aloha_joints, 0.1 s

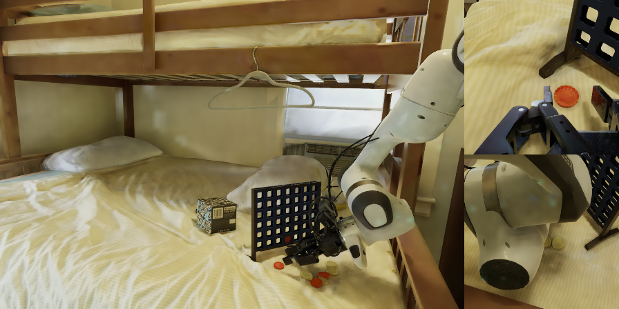R joints -26 35 9 -124 118 139 20, 621 -66 121, 73 42 -54, 50 -87 -1, 48. Camera 189 596 572, 71 -68 -19, -69 -72 4
[-0.448, 0.605, 0.161, -2.159, 2.068, 2.427, 0.350, 0.54]

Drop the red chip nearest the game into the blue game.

[-0.417, 0.656, 0.161, -2.102, 2.089, 2.468, 0.342, 0.53]
